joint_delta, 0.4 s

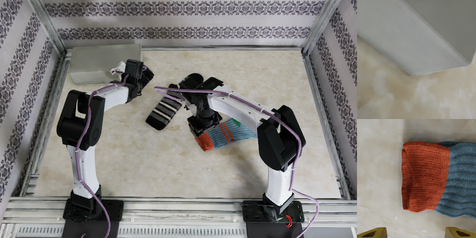R joints 42 108 87 -69 0 8, 263 -74 101, 0 -1 -100, 54 -84 0, 36. L joints -14 117 73 -2 -13 -57, 514 190 68, 72 2 -69, 50 -71 50, 92. Camera -176 -5 966, 49 2 -87, 1 -100 -2

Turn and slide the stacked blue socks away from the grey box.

R500500500500500500501 L502479497454519478501
